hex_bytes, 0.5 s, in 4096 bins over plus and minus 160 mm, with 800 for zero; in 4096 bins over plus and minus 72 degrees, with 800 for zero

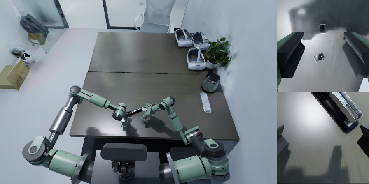R 50 1195 590, -36 89 29, 29 -19 94, 75. L -99 1219 485, 0 100 0, 7 0 -100, 47. Camera 1249, 1 83 56, 100 -1 0

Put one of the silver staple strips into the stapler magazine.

7186AD84B9157315BC0008008008008008008005C8
